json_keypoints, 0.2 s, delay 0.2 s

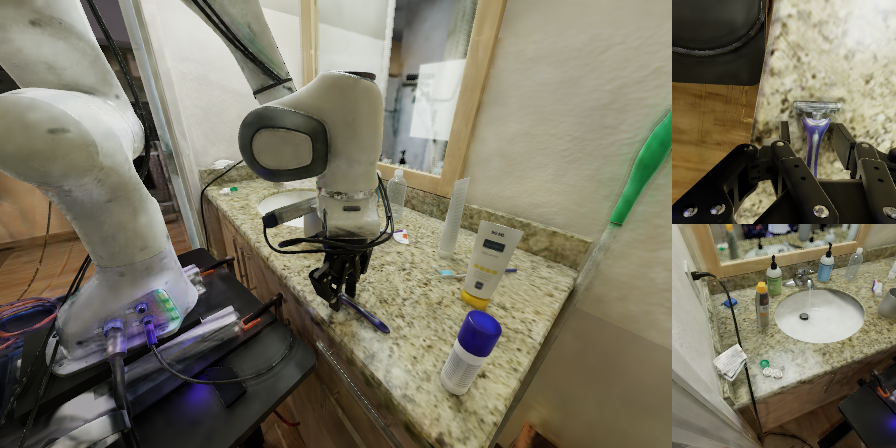R 233 -299 17, 0 0 -100, 100 2 0, 42. Camera -17 -508 327, 66 61 -44, 68 -73 2
{"arm": {"points": [232.2, -299.0, 137.1, 201.8, -299.1, 17.0, 263.6, -298.0, 17.3]}}

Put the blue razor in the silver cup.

{"arm": {"points": [233.0, -301.1, 132.3, 222.7, -302.0, 12.3, 243.0, -301.7, 12.3]}}
